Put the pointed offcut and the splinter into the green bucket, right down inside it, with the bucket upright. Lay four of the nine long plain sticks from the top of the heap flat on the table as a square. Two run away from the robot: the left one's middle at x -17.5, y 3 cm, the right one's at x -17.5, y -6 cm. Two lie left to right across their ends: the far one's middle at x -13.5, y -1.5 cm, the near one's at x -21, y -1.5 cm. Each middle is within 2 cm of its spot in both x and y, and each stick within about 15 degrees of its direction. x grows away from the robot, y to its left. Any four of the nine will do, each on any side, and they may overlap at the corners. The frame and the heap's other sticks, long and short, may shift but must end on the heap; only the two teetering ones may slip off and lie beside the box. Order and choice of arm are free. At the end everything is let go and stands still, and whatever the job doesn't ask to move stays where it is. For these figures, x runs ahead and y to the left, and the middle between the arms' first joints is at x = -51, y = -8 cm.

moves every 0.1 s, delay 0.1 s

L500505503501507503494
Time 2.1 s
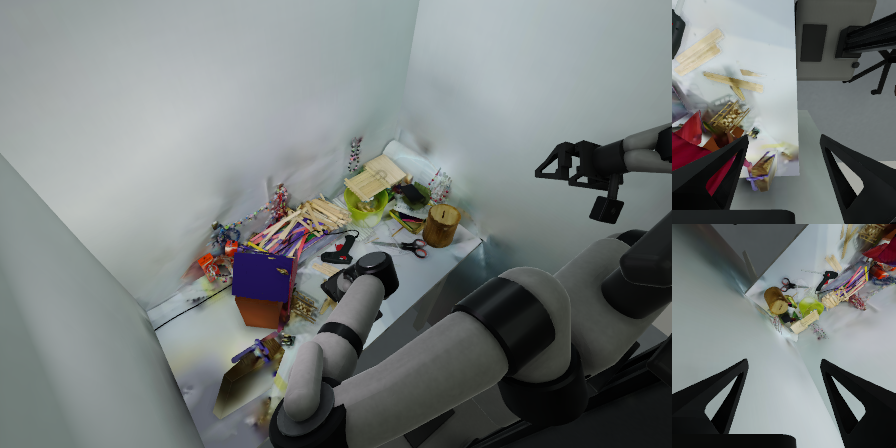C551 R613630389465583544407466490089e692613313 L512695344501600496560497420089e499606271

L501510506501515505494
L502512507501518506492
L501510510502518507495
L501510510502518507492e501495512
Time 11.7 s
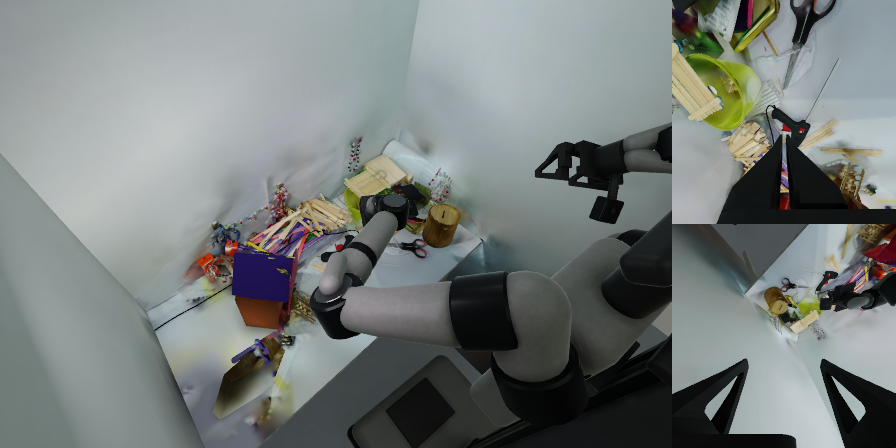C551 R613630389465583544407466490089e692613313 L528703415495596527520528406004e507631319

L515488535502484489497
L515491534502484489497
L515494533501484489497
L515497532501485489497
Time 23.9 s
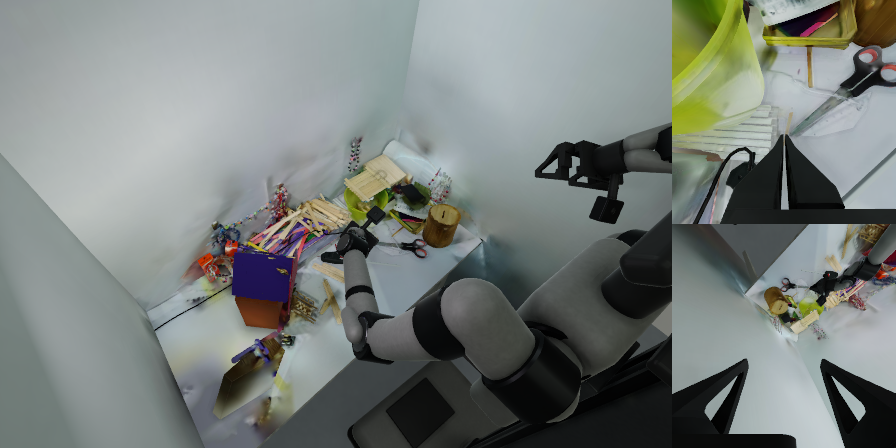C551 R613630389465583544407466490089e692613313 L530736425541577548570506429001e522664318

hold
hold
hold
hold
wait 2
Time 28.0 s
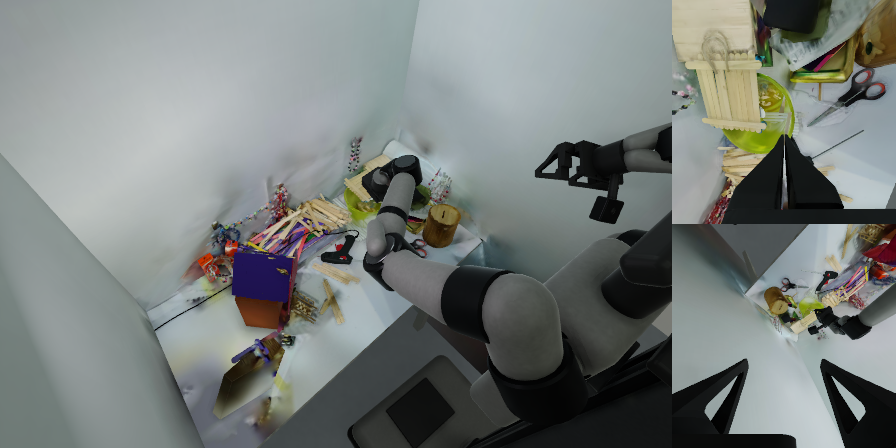C551 R613630389465583544407466490089e692613313 L534704439500597524561519423001e528636342

L499495508501501502500
L498496508
L499497507500500502500
L500497505
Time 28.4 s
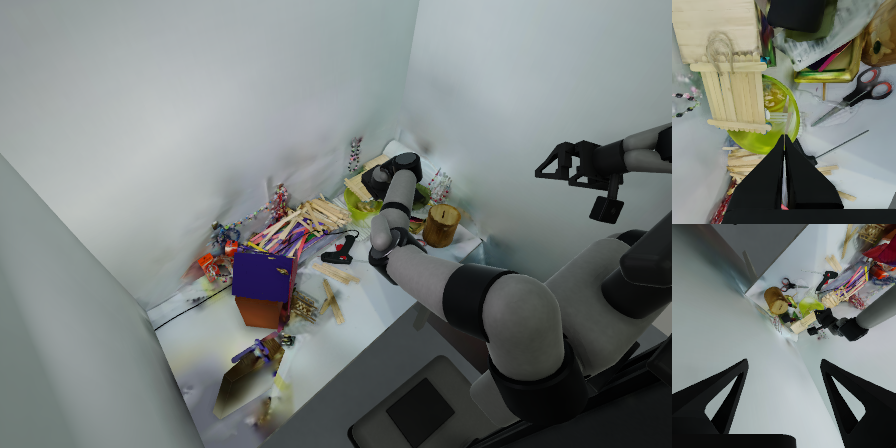C551 R613630389465583544407466490089e692613313 L534704441498597524561520423001e530635344

L500496504
L499496503
L498497503
L499499502
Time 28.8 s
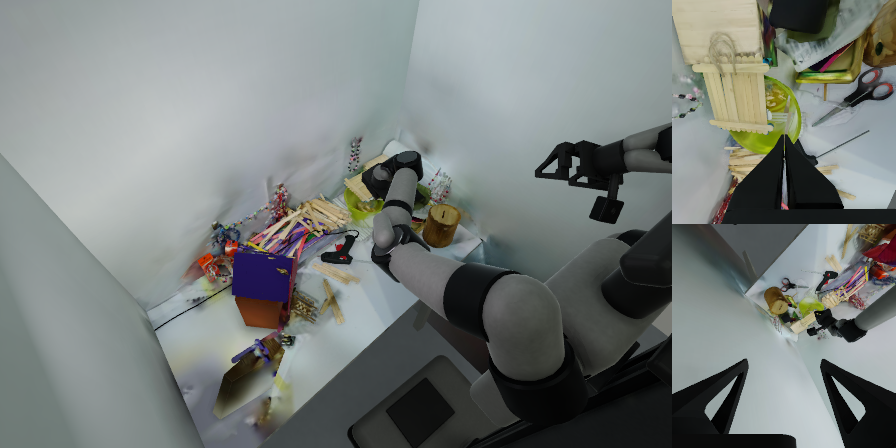C551 R613630389465583544407466490089e692613313 L534703441497597524561521423001e531634345

hold
hold
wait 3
L499511502
L498522504
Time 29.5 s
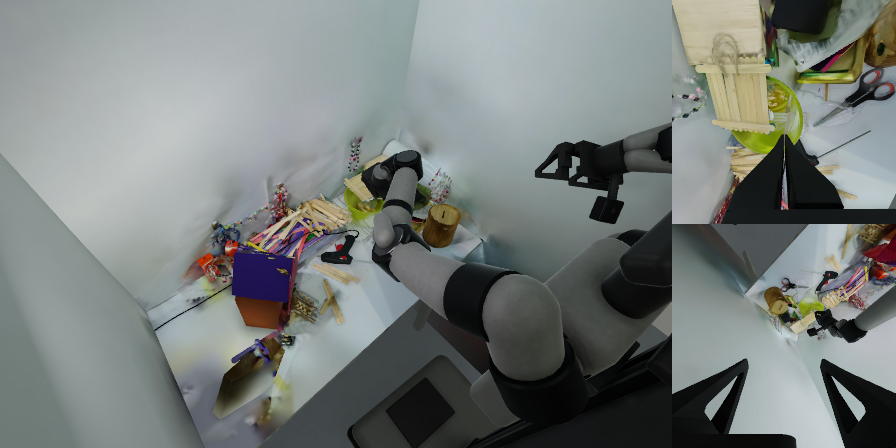C551 R613630389465583544407466490089e692613313 L533703442497597524560521423001e532634345

L500526504
L504524504
L505511505
L506508505
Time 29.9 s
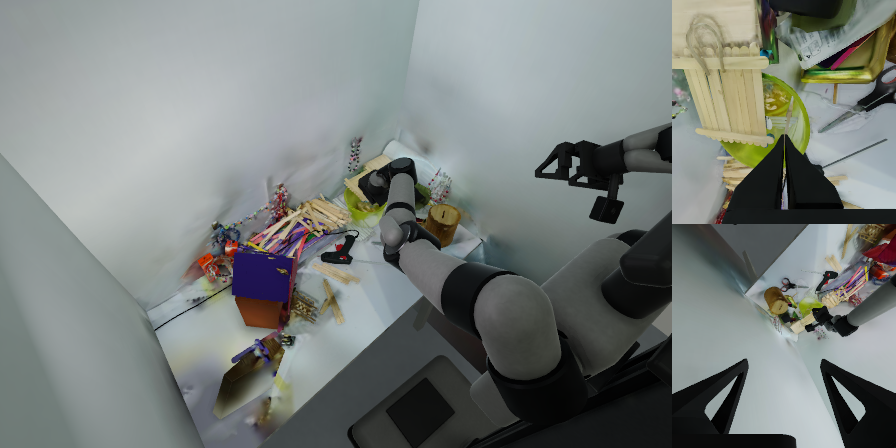C551 R613630389465583544407466490089e692613313 L533712443497597523561520423001e538635348

L503510505
L503513503
L503509501
L504506503
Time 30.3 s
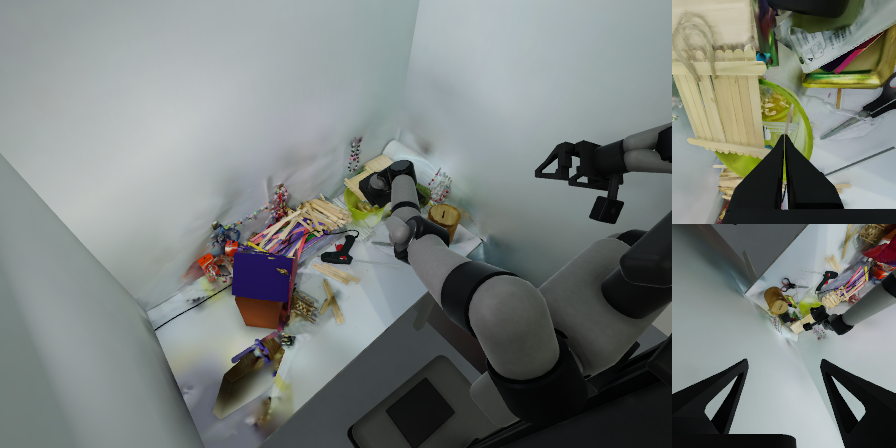C551 R613630389465583544407466490089e692613313 L533715445497597524561521423001e542634350

L503505504
L503507502
L503508501
L502508500
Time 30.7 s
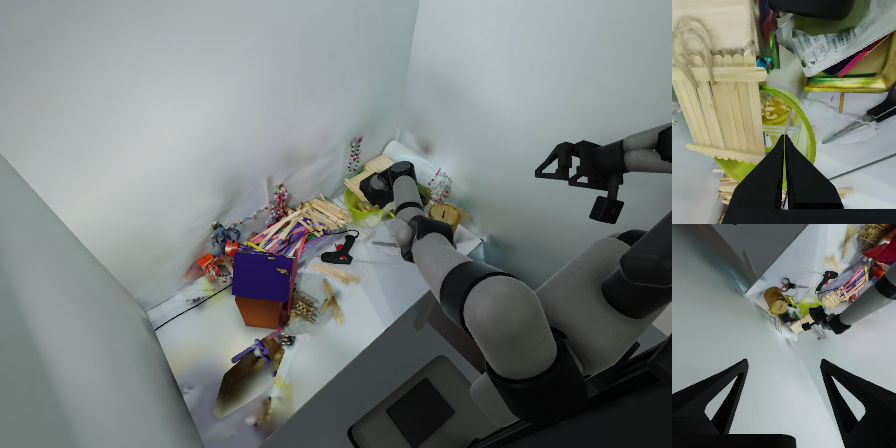C551 R613630389465583544407466490089e692613313 L533716446496597525560522423001e544635352

L504508500
L504507501
L505503501500501499514
L505501501500501499508
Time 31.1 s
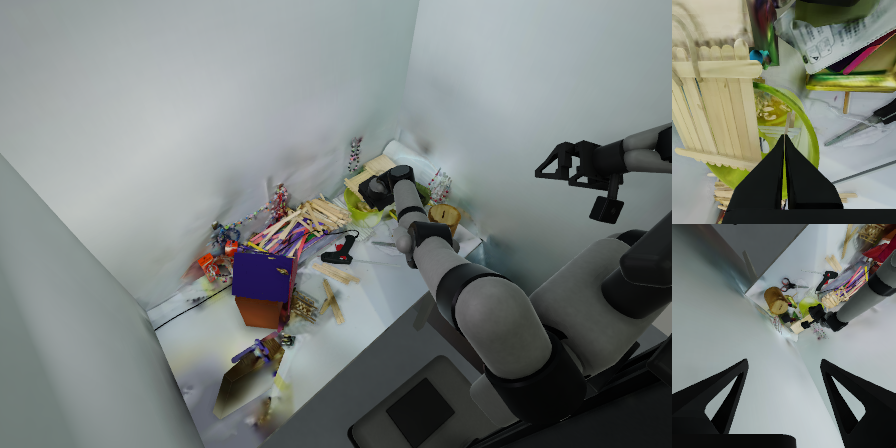C551 R613630389465583544407466490089e692613313 L533719446496597524561522423002e545638352

L502501500500500499505
hold
hold
hold
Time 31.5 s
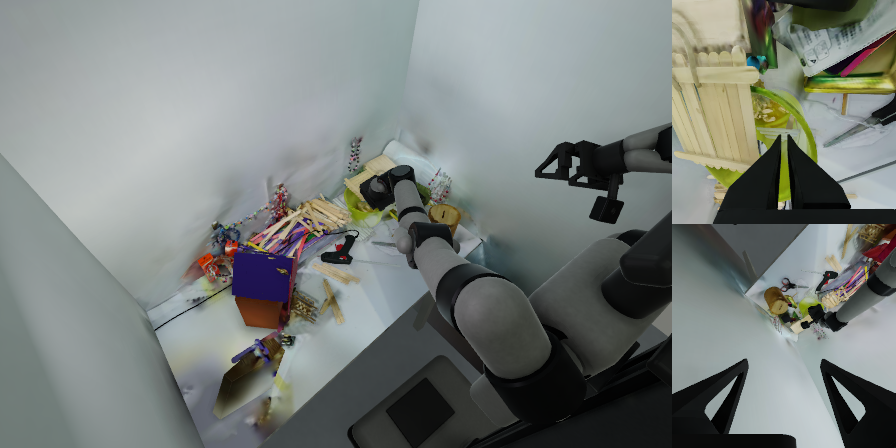C551 R613630389465583544407466490089e692613313 L533719446496597524560522423007e546638352

hold
hold
hold
hold
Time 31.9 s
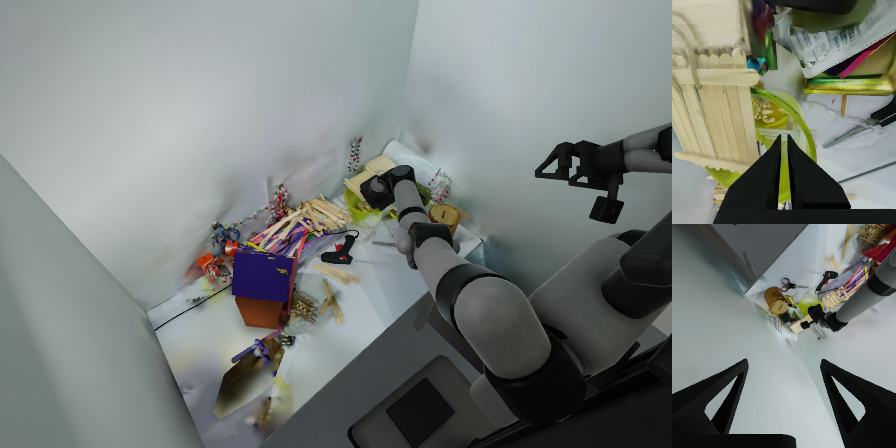C551 R613630389465583544407466490089e692613313 L534719446497597525560521423007e546638352

hold
L501492499497504500500
L502484497494507500500
L500469498495505500500
L499461497497502500500
L488467493498505503500e471494487
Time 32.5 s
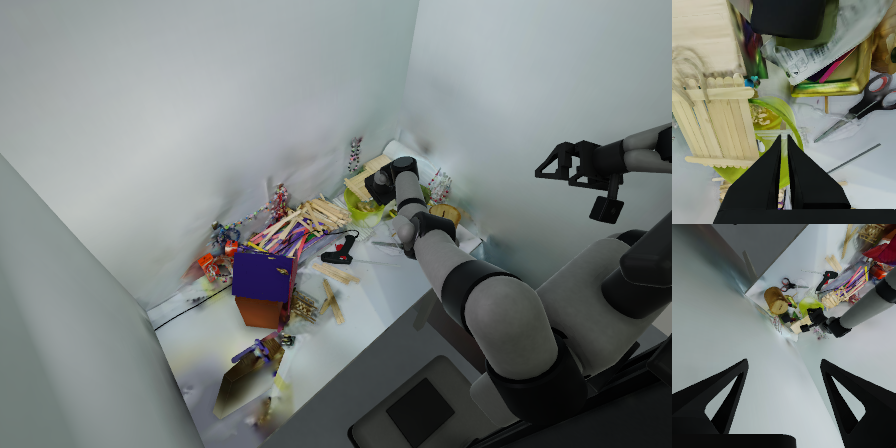C551 R613630389465583544407466490089e692613313 L539712445504598518555513418007e543633352

L476475493500510507500e461511479
L473493483499514508500
L472502479498515509500
L474497484500517508500
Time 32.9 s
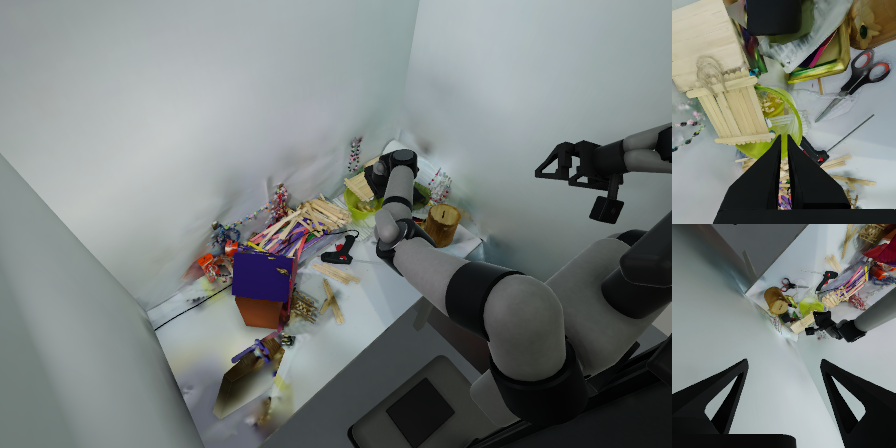C551 R613630389465583544407466490089e692613313 L534704441499598518540516410007e532632346

L478491488501518508500
L479493487500518508505
L477496487499517509505
L475498487499517509500
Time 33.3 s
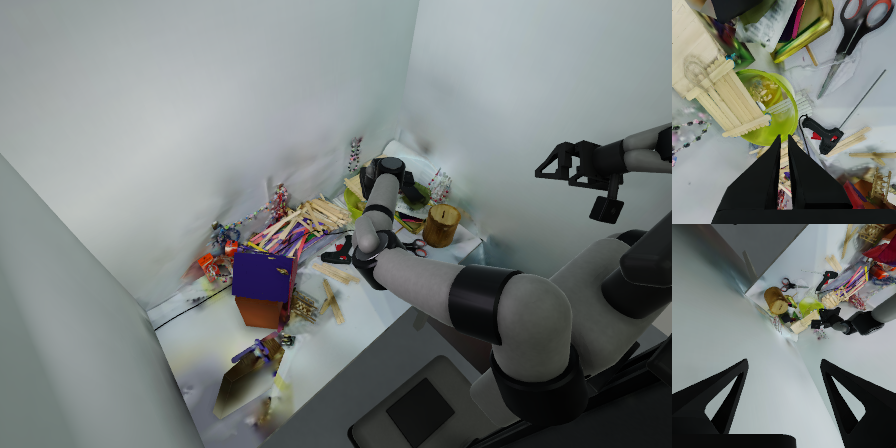C551 R613630389465583544407466490089e692613313 L527702437494598520513520403010e522630338

L477497489500518509500
L476497492501518509500
L474498493502518509500
L474500494502518509500
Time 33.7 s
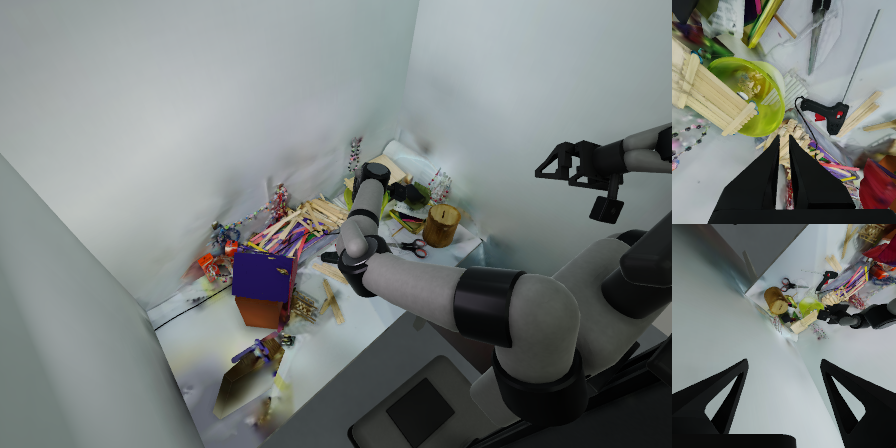C551 R613630389465583544407466490089e692613313 L521702432491597521485519403011e516627334

L474502493501518510500
L475502494501518510500
L474503494501518509500
L473503494501517509505
